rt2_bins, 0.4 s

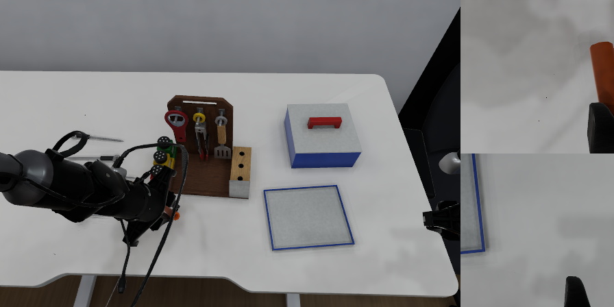R 206 -353 157, 33 0 -94, -1 -100 0, 36. L 253 114 74, 28 -29 -92, 81 -44 39, 19. Camera 9 -10 634, 56 1 -83, 2 -100 0

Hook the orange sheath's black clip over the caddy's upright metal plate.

0 128 128 128 128 128 128 161 150 85 142 74 191 154 255
